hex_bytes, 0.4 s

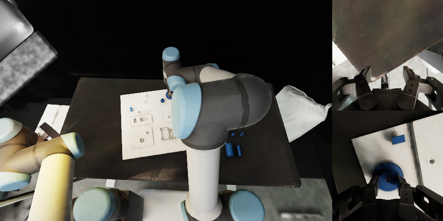R 13 855 603, 0 100 0, -11 0 -99, 31. L -464 752 203, 0 100 0, 80 0 -59, 58. Camera 894, -1 87 49, 100 2 0

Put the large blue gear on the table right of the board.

8368046BB800800800FFF800800800800800800529
